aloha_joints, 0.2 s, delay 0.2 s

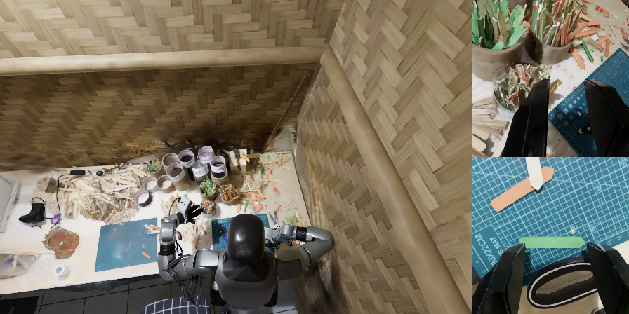R joints -61 -65 76 -38 61 58 -3, 154 -111 35, 7 26 -96, 96 -27 0, 44. L joints 1 53 41 -24 -46 63 -53, 244 221 173, 62 -62 -48, -56 -78 29, 25. Camera -120 36 1208, 54 3 -84, 7 -100 1
[0.019, 0.934, 0.708, -0.425, -0.808, 1.106, -0.927, 0.30, -1.068, -1.132, 1.332, -0.670, 1.069, 1.004, -0.049, 0.54]

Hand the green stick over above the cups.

[0.019, 0.934, 0.708, -0.425, -0.808, 1.106, -0.927, 0.31, -1.060, -1.130, 1.341, -0.675, 1.062, 1.003, -0.057, 0.54]
